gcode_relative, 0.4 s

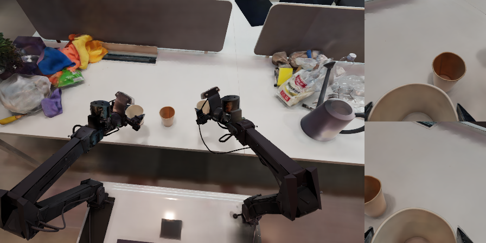R 383 -91 189, 68 53 -51, 62 -79 0, 73. L 323 190 196, 76 -43 -49, -49 -87 0, 73. Camera -124 -31 871, 53 3 -85, 9 -100 2

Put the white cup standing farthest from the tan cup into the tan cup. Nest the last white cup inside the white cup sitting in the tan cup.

T1 G91 G1 X3.6 Y21.5 Z13.0 A-0.2 B-0.1 C3.3 S70.8
T2 G91 G1 X0.2 Y5.9 Z17.0 A0.1 B-0.2 C-0.8 S70.2
